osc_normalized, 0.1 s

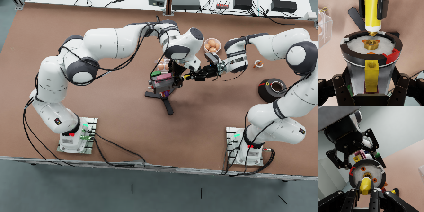R 298 -129 214, -35 94 1, 81 30 -51, 22. L 266 -37 234, -12 24 -96, -93 -37 2, 75. Camera -302 10 1276, 36 1 -93, 6 -100 1

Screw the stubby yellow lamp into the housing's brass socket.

[0.000, 0.000, 0.000, 0.000, 0.000, 0.000, 1.00, 0.000, 0.000, 0.000, 0.000, 0.000, 0.000, 0.22]
